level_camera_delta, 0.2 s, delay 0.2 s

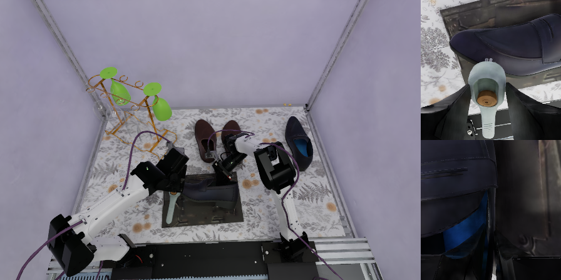R 26 932 388, -70 52 -49, 15 78 61, 9. L -139 811 344, 9 88 46, 99 -2 -15, 42. Camera 973, 0 83 56, 100 0 0

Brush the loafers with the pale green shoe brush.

R506503498500499496491 L549498473508492493458
